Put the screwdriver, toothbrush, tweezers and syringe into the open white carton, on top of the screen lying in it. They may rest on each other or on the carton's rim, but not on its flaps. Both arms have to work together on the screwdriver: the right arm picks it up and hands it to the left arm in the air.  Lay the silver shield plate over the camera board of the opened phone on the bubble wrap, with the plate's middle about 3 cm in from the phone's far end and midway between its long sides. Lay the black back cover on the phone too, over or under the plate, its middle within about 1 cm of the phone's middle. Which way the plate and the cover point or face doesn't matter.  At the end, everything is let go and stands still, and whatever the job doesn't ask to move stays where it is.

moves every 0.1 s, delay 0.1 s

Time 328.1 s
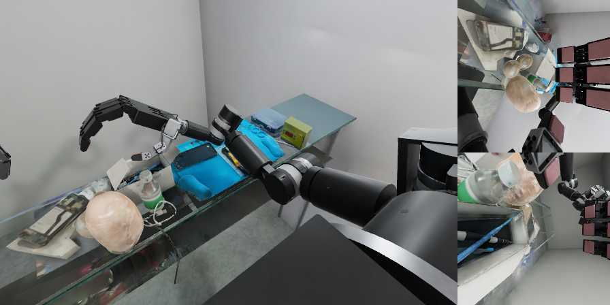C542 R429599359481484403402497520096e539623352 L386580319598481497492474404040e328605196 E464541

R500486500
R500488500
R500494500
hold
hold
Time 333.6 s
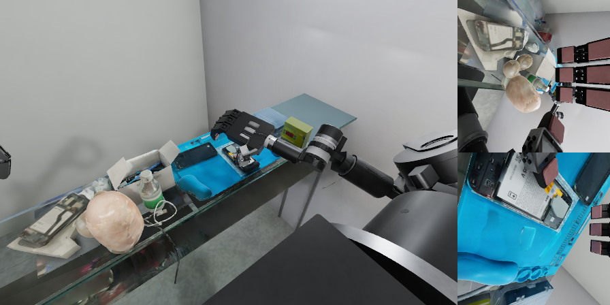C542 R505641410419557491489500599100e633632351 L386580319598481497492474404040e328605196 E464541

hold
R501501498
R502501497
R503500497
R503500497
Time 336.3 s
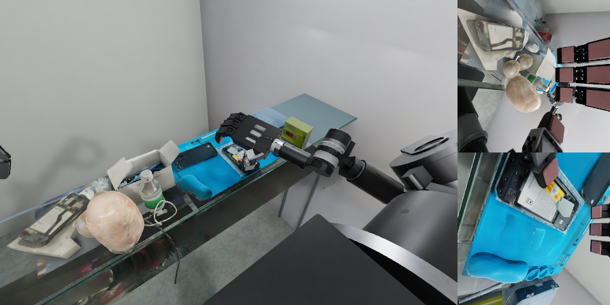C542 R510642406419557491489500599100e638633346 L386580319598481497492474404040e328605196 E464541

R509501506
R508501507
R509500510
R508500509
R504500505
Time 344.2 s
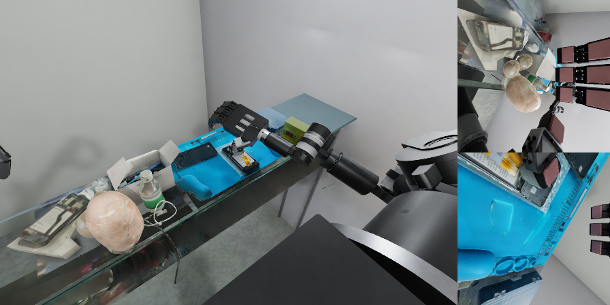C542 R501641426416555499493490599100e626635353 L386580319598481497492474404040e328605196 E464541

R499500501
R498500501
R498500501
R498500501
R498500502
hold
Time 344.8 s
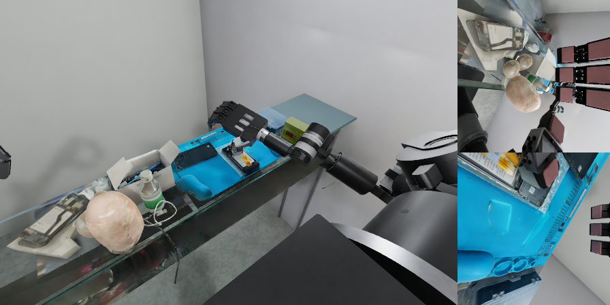C542 R500641426416555499493490599100e625635354 L386580319598481497492474404040e328605196 E464541

R499500501
R498500501
R497500501
R498500501
R498500502
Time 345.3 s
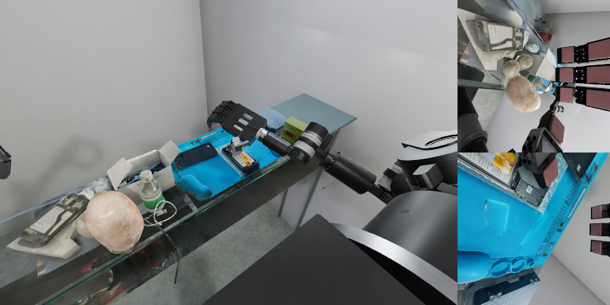C542 R500641427416555499493490599100e624635354 L386580319598481497492474404040e328605196 E464541

R498500501
hold
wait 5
R500494500
R500488499
R501489500
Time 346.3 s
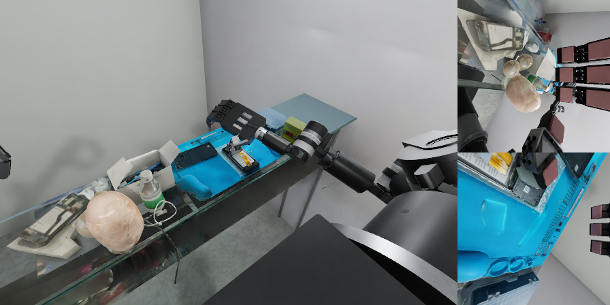C542 R499639427416555499493490599100e624635355 L386580319598481497492474404040e328605196 E464541

R501495500
hold
hold
hold
R495500497
R490500493498501499500
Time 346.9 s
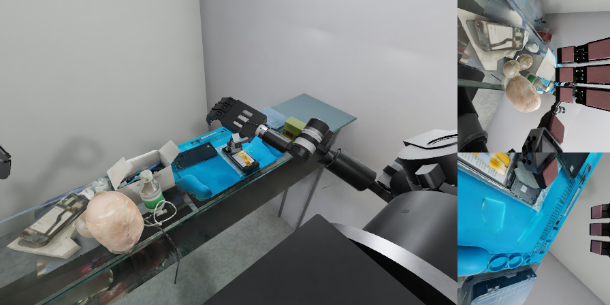C542 R499637427416555499493490599100e624634356 L386580319598481497492474404040e328605196 E464541

R488500490
R488498490498500499500
R489500491
R488499491498500499500
R492499493
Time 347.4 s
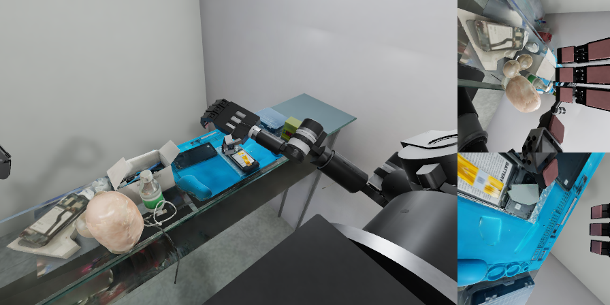C542 R493637422418557498494494600100e617636356 L386580319598481497492474404040e328605196 E464541

R492498493499500500500
R490500492498501499500
R488500491
R488499491498500499500
R490500492497500499500
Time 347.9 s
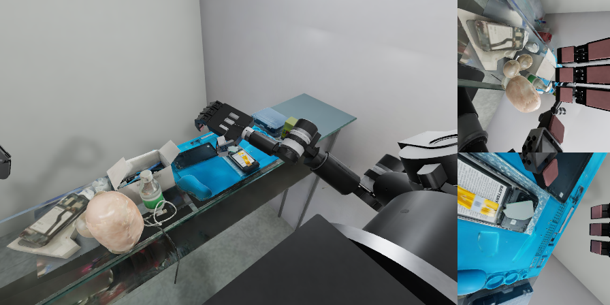C542 R488637418419558497495498600100e611638356 L386580319598481497492474404040e328605196 E464541

R490499492
R491499493499501499500
R495499496
R495499496499500500500
R494500495
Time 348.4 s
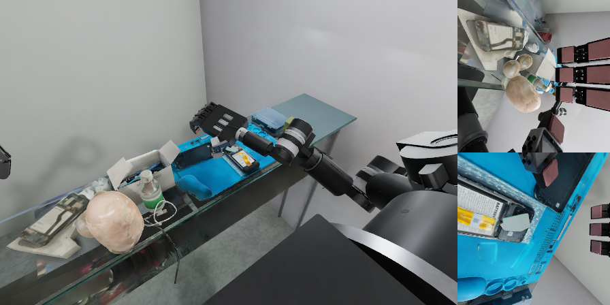C542 R484637415420559496496501600100e605640356 L386580319598481497492474404040e328605196 E464541

R494499495499500500500
R494500495
R495500496499500500500
R495500496
R496499497499500499500
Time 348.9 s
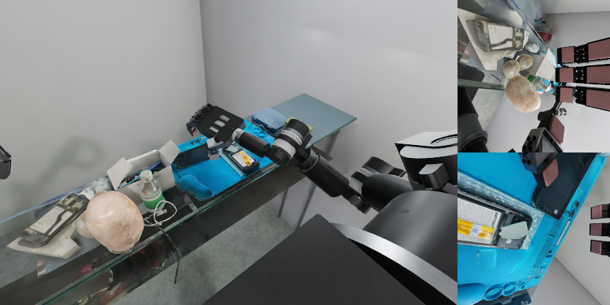C542 R481638413420560495496503600100e602641356 L386580319598481497492474404040e328605196 E464541

R496499497
R496499497
R497500497
R497500498499500500500
R497500498
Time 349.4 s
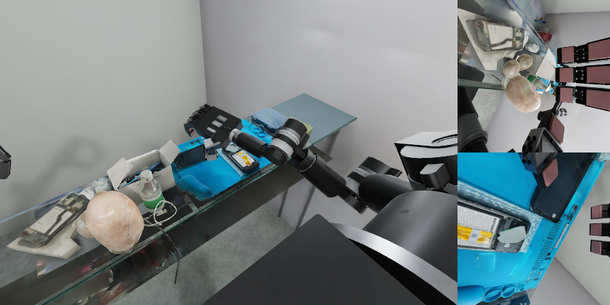C542 R480637411420560494496504600100e599641356 L386580319598481497492474404040e328605196 E464541

R498499498
R498500498
R498500499
R498500499499501499500
R498500498
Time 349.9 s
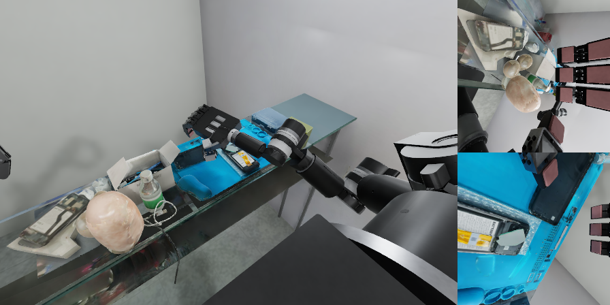C542 R479637411421561494496505600100e597641356 L386580319598481497492474404040e328605196 E464541

R497499498
R498500499
R498500499
R498500498
R498500498
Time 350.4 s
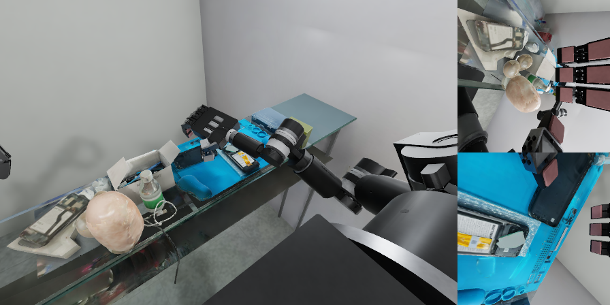C542 R477637410421561494497505600100e595642356 L386580319598481497492474404040e328605196 E464541

R499500498
hold
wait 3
R500503500
R500505499
R500506498
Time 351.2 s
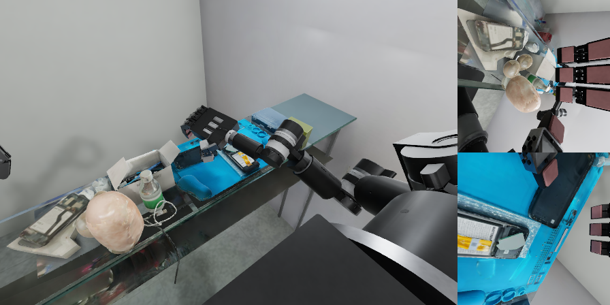C542 R477638409421561494497505600100e595642355 L386580319598481497492474404040e328605196 E464541

R501506498
R501505499
R501505499
R500504499
R500503500
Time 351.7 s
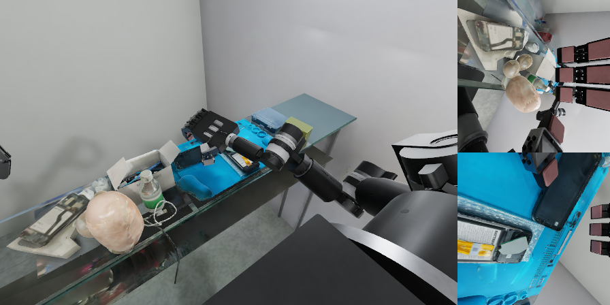C542 R477641408421561494497505600100e596643353 L386580319598481497492474404040e328605196 E464541

R500503500
R500503500
R500503500
R500503500
R500503500
